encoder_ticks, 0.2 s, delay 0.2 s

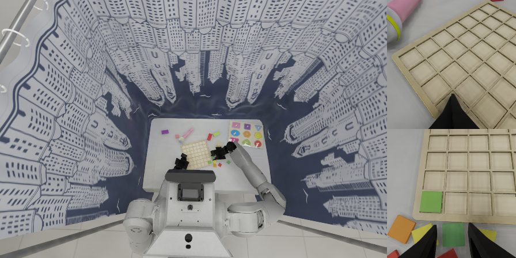R joints -7 -45 34 99 7 -4 77, 385 -155 20, -26 59 -76, 94 32 -6, 34. L joints -30 11 -17 -116 -4 29 7, 383 64 18, 73 -35 -58, -43 -90 0, 0. Camera 77 -16 1393, 37 2 -93, 3 -100 -1
1973,1539,2433,3176,2133,1998,2926,34,1703,2167,1860,731,2002,2379,2127,0

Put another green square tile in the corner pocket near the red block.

1968,1545,2436,3165,2139,2002,2928,34,1704,2166,1859,730,2002,2398,2128,0
